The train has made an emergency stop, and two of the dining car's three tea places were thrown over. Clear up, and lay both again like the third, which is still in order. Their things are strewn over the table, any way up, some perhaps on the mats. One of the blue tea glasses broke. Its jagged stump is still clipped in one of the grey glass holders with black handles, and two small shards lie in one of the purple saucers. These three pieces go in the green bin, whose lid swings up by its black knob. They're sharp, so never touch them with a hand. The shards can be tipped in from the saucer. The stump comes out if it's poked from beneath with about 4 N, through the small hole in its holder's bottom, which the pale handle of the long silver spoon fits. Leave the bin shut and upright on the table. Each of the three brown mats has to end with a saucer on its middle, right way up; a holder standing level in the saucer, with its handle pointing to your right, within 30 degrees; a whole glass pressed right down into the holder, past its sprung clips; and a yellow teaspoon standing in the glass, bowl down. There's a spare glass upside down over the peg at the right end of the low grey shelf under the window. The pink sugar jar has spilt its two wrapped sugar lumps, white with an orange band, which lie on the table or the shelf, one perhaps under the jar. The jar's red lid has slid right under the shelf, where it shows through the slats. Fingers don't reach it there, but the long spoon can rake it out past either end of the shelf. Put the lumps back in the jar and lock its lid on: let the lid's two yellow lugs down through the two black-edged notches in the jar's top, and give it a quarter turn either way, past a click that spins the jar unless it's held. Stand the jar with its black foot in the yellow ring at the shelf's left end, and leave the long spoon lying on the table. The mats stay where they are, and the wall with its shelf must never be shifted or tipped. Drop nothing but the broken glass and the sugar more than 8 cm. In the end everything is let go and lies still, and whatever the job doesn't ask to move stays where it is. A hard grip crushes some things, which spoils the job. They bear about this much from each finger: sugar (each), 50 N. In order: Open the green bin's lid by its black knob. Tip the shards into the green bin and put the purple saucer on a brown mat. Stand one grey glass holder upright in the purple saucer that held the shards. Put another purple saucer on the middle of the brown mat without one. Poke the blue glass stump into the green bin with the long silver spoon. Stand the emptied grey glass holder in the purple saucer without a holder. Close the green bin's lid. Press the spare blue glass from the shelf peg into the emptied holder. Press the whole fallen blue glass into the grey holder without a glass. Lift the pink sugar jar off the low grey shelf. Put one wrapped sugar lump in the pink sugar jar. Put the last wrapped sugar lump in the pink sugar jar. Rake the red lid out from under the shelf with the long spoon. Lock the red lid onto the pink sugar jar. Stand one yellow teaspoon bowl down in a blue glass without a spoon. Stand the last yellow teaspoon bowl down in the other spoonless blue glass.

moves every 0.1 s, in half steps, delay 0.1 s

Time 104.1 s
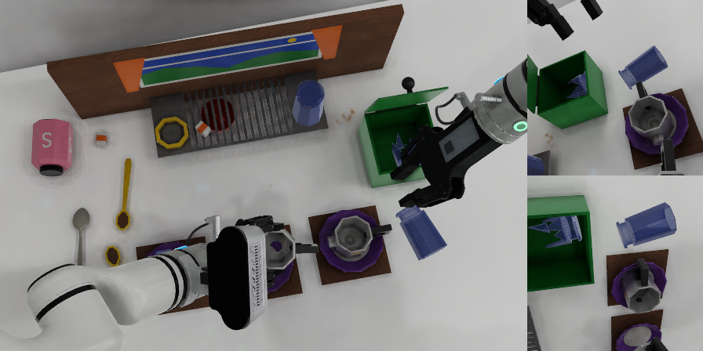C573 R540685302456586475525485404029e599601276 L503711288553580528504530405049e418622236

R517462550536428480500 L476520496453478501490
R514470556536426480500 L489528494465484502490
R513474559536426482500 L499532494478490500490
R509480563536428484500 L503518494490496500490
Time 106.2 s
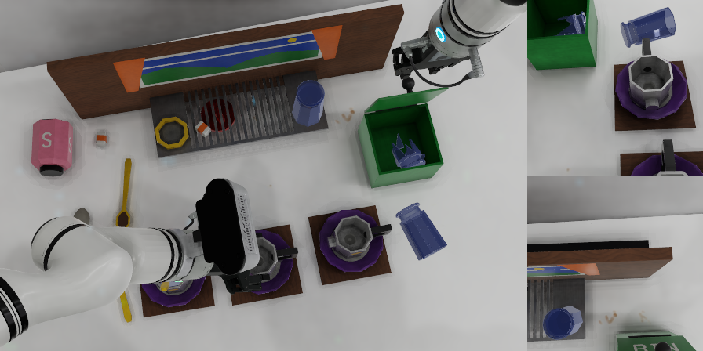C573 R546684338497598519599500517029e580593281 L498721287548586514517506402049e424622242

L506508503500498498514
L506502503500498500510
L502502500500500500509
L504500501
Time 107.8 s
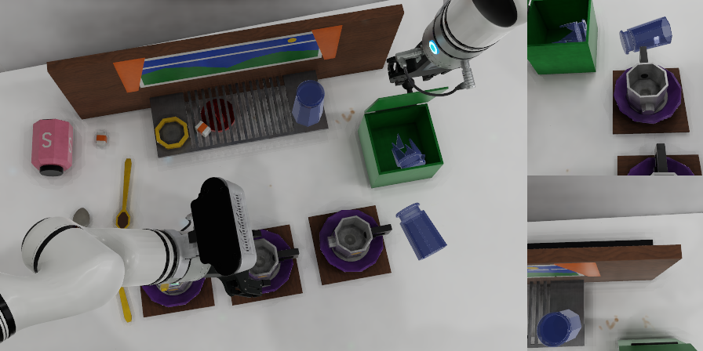C573 R546692339496598521598500518029e580597281 L498716286550586514518505402059e422619242

R500524502 L492484500
R500520500 L495494503
R500510502502502500485
R500502502502500500485
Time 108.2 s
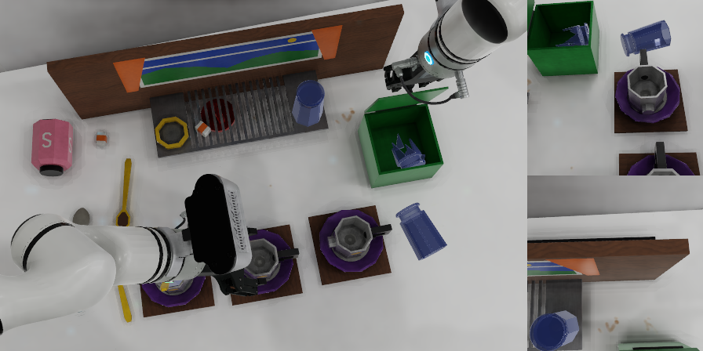C573 R546696339496598522598500518026e580600281 L496714286549586514518505402059e420617241

R500498500500500500490
hold
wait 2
R502498502500500500507
hold
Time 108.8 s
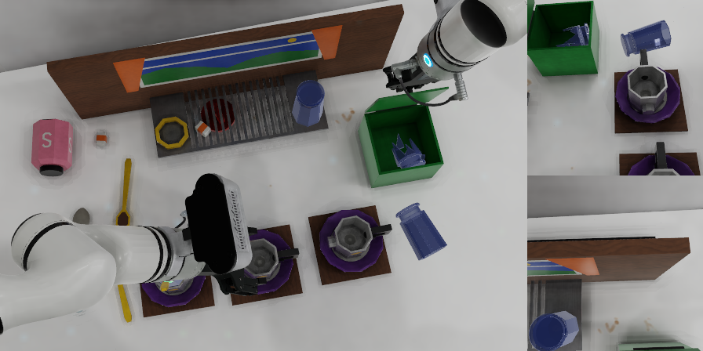C573 R546697339496597522598500518017e580600281 L496714286549586514518505402059e420617242

hold
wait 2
R498498498506500501500
R499500494512500502500
R503502486522498504500
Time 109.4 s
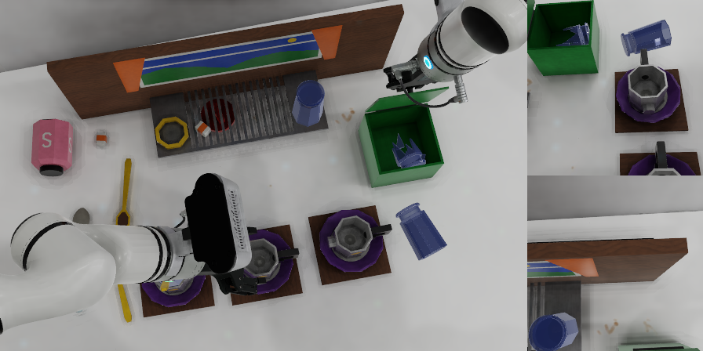C573 R546696339496597525599500517017e582599281 L496714286549586514518505402059e420617242

R506502481529498506500
R507504475531496506500
R507506475531496506500
R505510474532494504500
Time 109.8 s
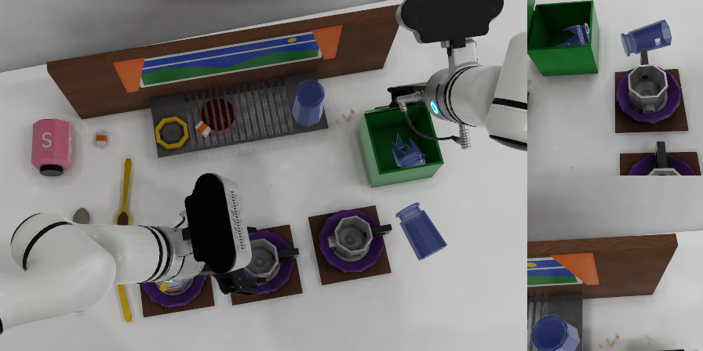C573 R546697336492589545599501515017e593596278 L496714286549586514518505402059e420617242

R505512472534494502500
R507522463524496502500
R509532453514498501500
R510546449
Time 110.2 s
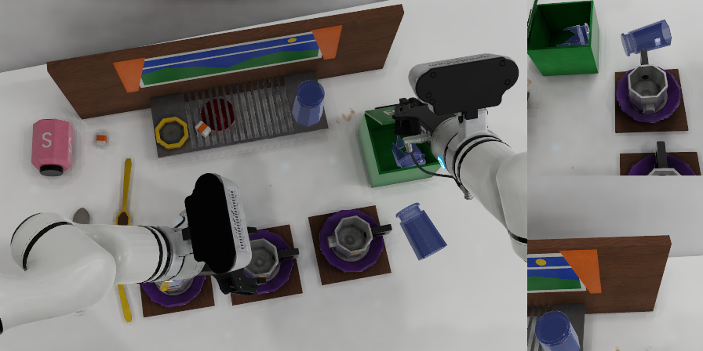C573 R547698332489576563598500517017e600604275 L496714286549586514518505402059e420617242

R510558445
R500500500500500500500
R500500500500500500500
R497482518506500501500
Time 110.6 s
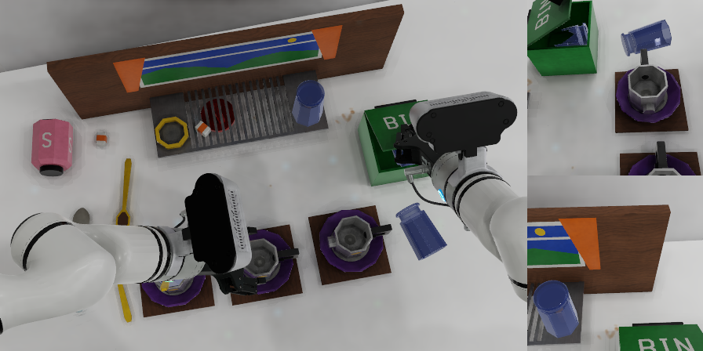C573 R548701328489575565598500517017e600609274 L496714286549586514518505402059e420617242

R501508492
R501508492
R501508492
R501508492498500500514
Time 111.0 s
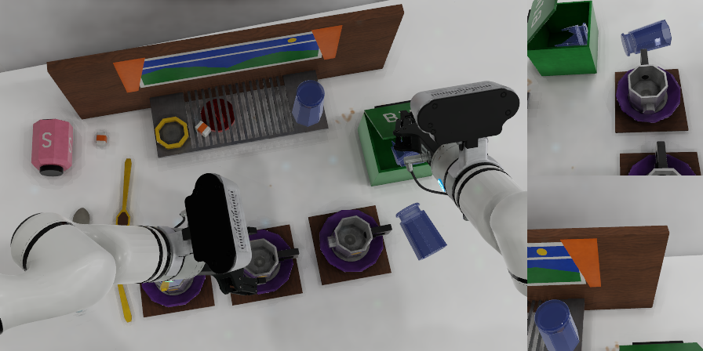C573 R547700330489574566599500517017e600608274 L496714286549586514518505402059e420617242

R501508492498500500512
R501504494498500500508
R503502496
hold
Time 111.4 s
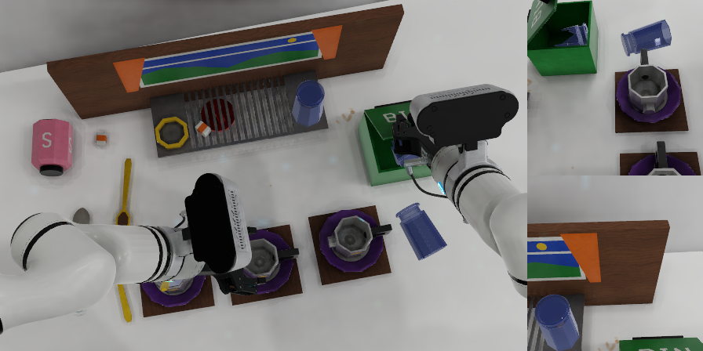C573 R548701328489575566598500517028e600608274 L496714286549586514518505402059e420617242

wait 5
R501490496
R501478492
R502466490
R502458490
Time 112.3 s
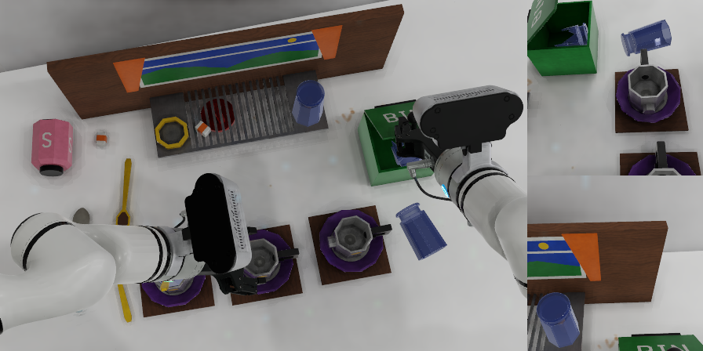C573 R548698327489575565598499518028e601606274 L496714286549586514518505402059e420617242

R500462492
R499470494
R498484498
R498492502
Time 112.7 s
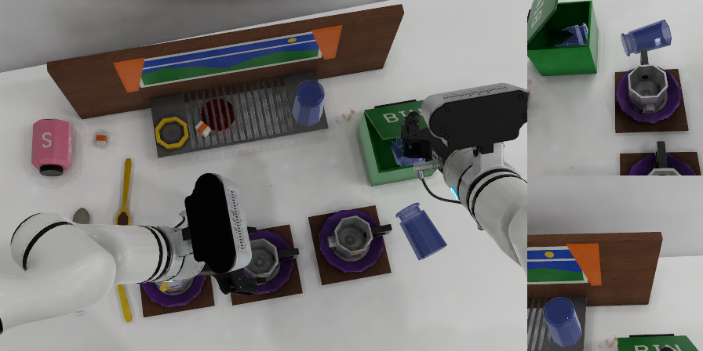C573 R548692325489575565598499518028e602601275 L496714286549586514518505402059e420617242

hold
hold
R497494504490502500500
R497490506478502498500
R497474516464500495500
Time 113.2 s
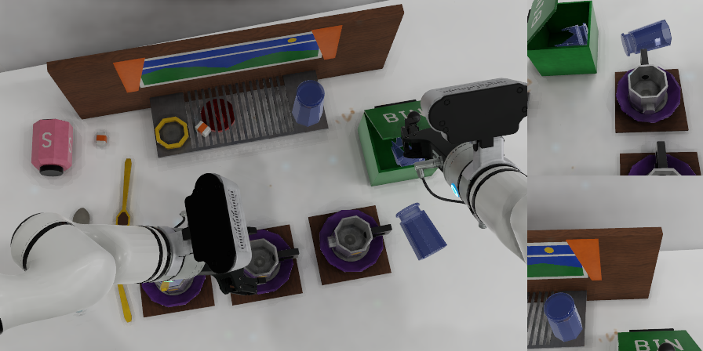C573 R548692324490579561598499517028e601597275 L496714286549586514518505402059e420617242

R499470516456502494500
R492468521474506499500
R489476514471506501500
R497484507458500494500
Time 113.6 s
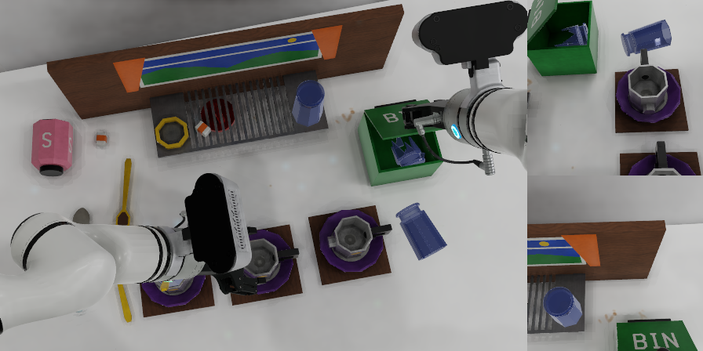C573 R549688326494592539598499519028e594583277 L496714286549586514518505402059e420617242

R489490514465506500500
R489512506476506500500
R496516497486502497500
R493506497
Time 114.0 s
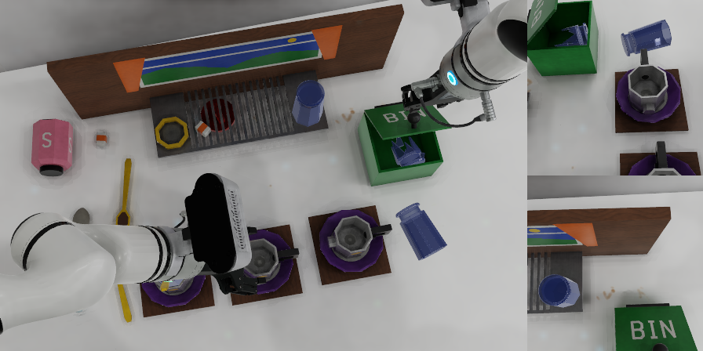C573 R548687328497598518598500518028e587585279 L496714286549586514518505402059e420617242

R496500499
hold
hold
hold
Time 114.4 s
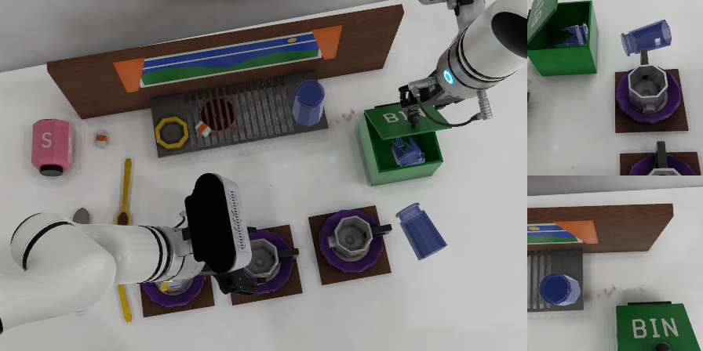C573 R548688328497598517598500517028e586586280 L496714286549586514518505402059e420617242

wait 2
R498514502
R498526502
R500538502
R504544503
R504542503
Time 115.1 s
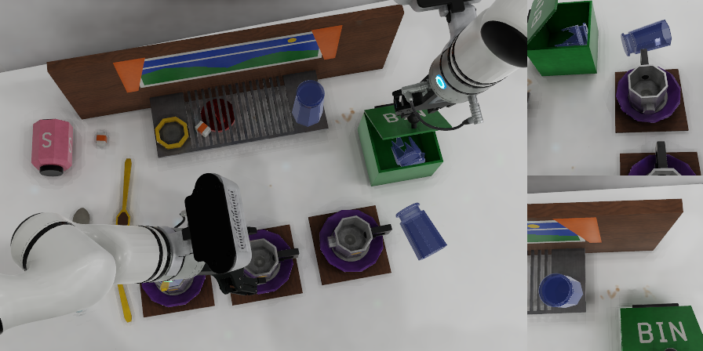C573 R547693329496598517598501517028e585590280 L496714286549586514518505402059e420617242

R504536501
R504526503
R504520501
R504512501500502500485
